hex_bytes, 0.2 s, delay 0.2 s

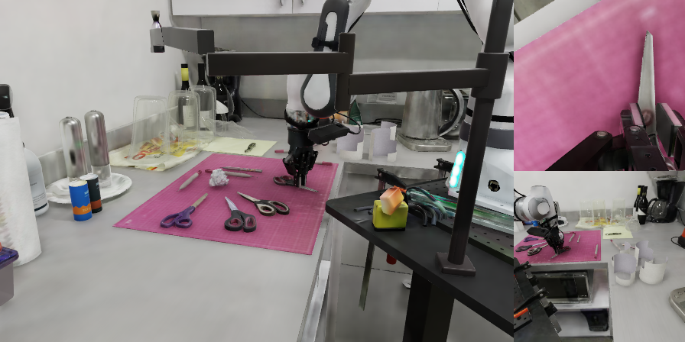R 120 397 1042, 0 100 0, -71 0 -70, 17. Camera 413, 0 33 95, 100 0 0

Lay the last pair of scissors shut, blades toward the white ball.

7A789570F7FE7FE716FFF
